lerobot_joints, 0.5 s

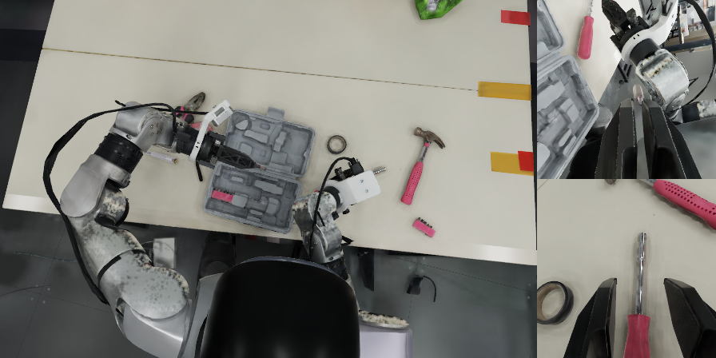R joints -9 2 21 -13 34 9 -83, 274 -154 49, 55 -61 -57, -81 -55 -20, 32. L joints -59 56 -47 21 -85 70 -57, 249 66 153, -13 -93 -35, -33 -29 90, 4. Camera 96 16 755, 21 2 -98, 14 -99 1
{"right_j1.pos": -8.9, "right_j2.pos": 2.0, "right_j3.pos": 21.3, "right_j4.pos": -13.3, "right_j5.pos": 34.1, "right_j6.pos": 8.8, "right_j7.pos": -83.1, "right_grip.pos": 40, "left_j1.pos": -58.5, "left_j2.pos": 56.3, "left_j3.pos": -46.9, "left_j4.pos": 21.4, "left_j5.pos": -85.3, "left_j6.pos": 70.2, "left_j7.pos": -57.2, "left_grip.pos": 5}

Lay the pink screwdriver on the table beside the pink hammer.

{"right_j1.pos": -8.7, "right_j2.pos": 2.5, "right_j3.pos": 22.9, "right_j4.pos": -13.5, "right_j5.pos": 33.4, "right_j6.pos": 8.6, "right_j7.pos": -83.1, "right_grip.pos": 40, "left_j1.pos": -58.5, "left_j2.pos": 56.3, "left_j3.pos": -46.9, "left_j4.pos": 21.4, "left_j5.pos": -85.3, "left_j6.pos": 70.2, "left_j7.pos": -57.2, "left_grip.pos": 0}
